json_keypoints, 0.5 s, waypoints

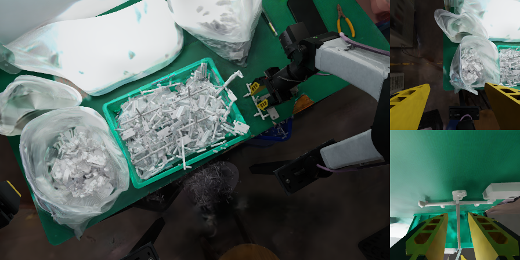R 250 -264 35, 2 57 -82, -100 8 3, 34. L 281 359 299, 46 1 -89, 2 -100 0, 94. Camera 152 0 749, 15 -8 -99, -48 -88 0
{"right": {"points": [247.4, -332.9, 133.4, 277.3, -266.7, 34.1, 223.4, -262.2, 35.6]}, "left": {"points": [225.7, 357.6, 405.4, 281.7, 301.8, 298.5, 279.7, 416.2, 299.0]}}

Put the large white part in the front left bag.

{"right": {"points": [256.1, -310.8, 145.7, 277.7, -261.9, 34.9, 223.7, -268.5, 34.8]}}
